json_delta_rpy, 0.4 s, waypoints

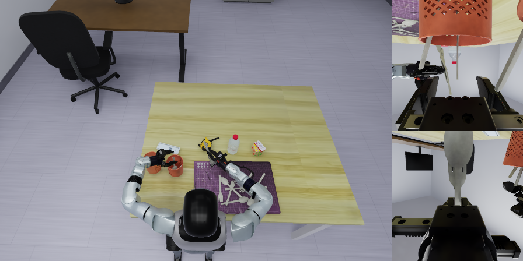R 393 -10 170, 66 75 -5, -75 65 -11, 9. L 349 169 161, 45 -84 -31, 88 47 -1, 55. Camera -184 20 1184, 57 4 -82, 9 -100 1

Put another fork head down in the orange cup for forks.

{"right": {"position": {"x": -12.0, "y": 22.0, "z": 19.7}, "rotation": {"roll": 9.6, "pitch": -4.6, "yaw": 1.6}, "grip": 0.00}, "left": {"grip": 0.70}}
